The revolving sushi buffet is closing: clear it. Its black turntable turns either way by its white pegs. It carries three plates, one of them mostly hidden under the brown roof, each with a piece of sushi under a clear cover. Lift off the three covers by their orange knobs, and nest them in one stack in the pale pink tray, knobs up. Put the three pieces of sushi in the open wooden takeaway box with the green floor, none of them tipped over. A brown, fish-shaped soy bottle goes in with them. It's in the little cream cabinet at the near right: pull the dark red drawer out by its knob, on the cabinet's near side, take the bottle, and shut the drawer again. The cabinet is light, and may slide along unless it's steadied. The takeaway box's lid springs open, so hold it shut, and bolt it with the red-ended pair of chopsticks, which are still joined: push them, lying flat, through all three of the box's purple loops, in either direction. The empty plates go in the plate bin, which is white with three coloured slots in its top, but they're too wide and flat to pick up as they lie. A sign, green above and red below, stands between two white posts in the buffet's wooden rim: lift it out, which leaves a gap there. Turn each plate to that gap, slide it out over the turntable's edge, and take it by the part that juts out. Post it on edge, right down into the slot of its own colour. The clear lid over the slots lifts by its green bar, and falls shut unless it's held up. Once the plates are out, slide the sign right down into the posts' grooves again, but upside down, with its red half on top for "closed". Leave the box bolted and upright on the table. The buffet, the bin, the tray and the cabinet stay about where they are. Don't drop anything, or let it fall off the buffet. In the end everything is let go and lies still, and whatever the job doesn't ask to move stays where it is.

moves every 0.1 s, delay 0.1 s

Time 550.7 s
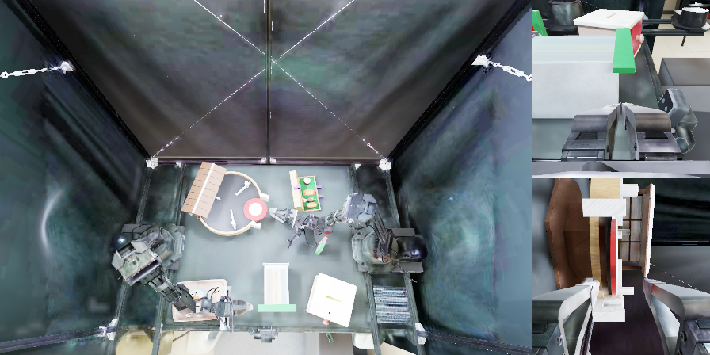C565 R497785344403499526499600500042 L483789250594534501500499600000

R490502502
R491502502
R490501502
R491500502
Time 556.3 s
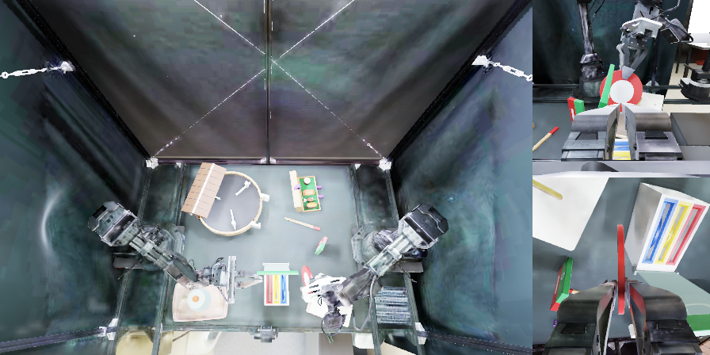C565 R532753267481595525597515519005 L493745272600508501499500600000

R463498484507508494496
R461498485504507497496
R460498489502507499496
R459500493501507499496
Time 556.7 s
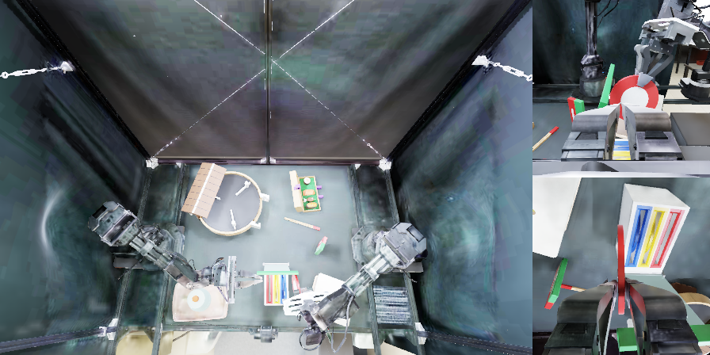C565 R519753261486594530599511511005 L493745272600508501499500600000

R462503499500507499496
R466505503500507500496
R473504504500505500496
R479505505501504500496
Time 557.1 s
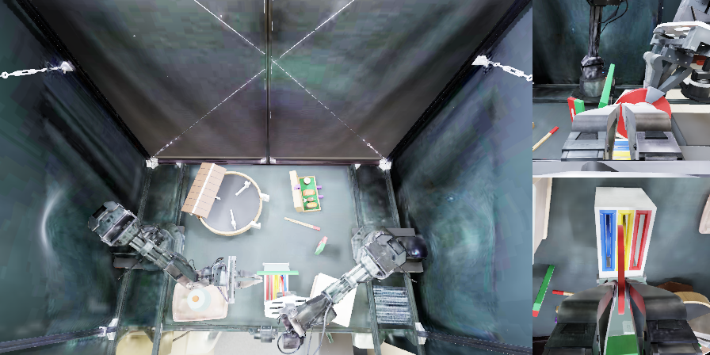C565 R508755261488594531599511503005 L493745272600508501499500600000

R484505506
R487505506500502499496
R489504506
R491504506
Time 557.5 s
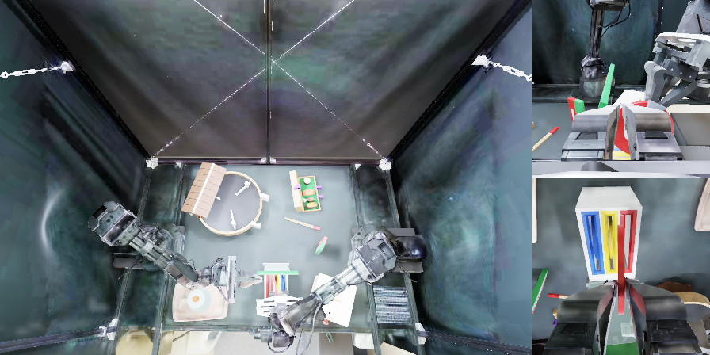C565 R504757262490594531599511500005 L493745272600508501499500600000

R493501505
R494502505
R494504505500500500496
R494504505
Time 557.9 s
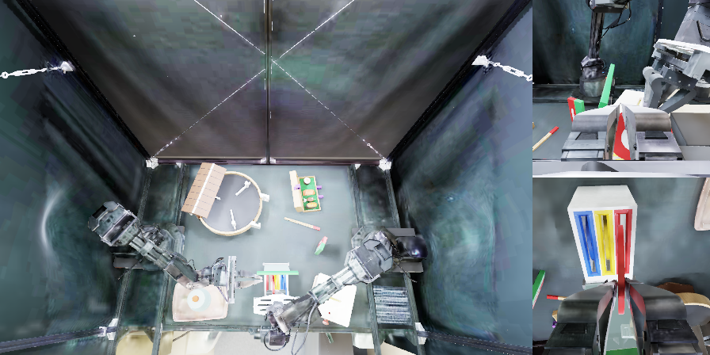C565 R502759262490594531599511500005 L493745272600508501499500600000

R496502504
R498501504
R499500503
R499500503
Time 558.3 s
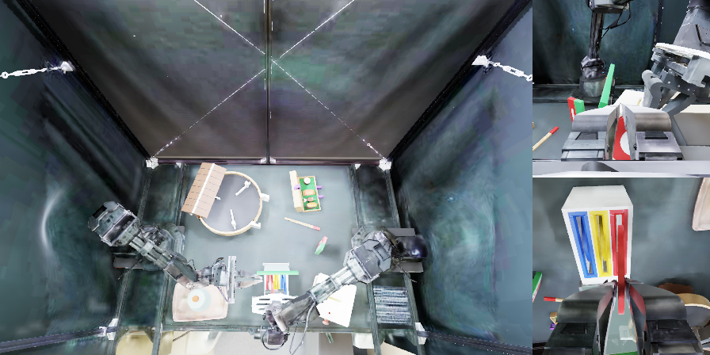C565 R501760263489594531599511499005 L493745272600508501499500600000

R499499504
R499499504
R500500503
R500500502
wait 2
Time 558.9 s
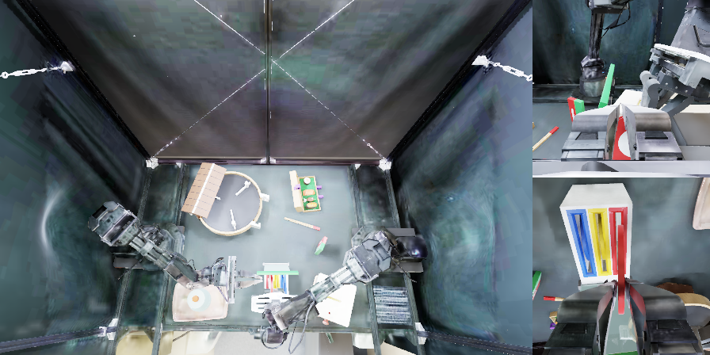C565 R501760263490594531599511500005 L493745272600508501499500600000

hold
R500501500
R500503500501500499496
R500506500
R500507499501500498496
